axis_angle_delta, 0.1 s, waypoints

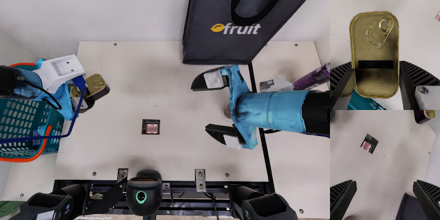R 244 -117 386, 28 50 -82, 78 37 50, 96. L 314 224 312, 29 -19 -94, -84 -52 -16, 55. Camera 141 -25 731, 28 1 -96, 1 -100 -1

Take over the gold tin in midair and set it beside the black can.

right position: 0.0 2.3 -1.0; rotation: 0.45 0.73 -0.51 11.6
left position: -0.5 -5.5 1.1; rotation: 0.01 -0.25 -0.97 9.9; gripper: 1.4
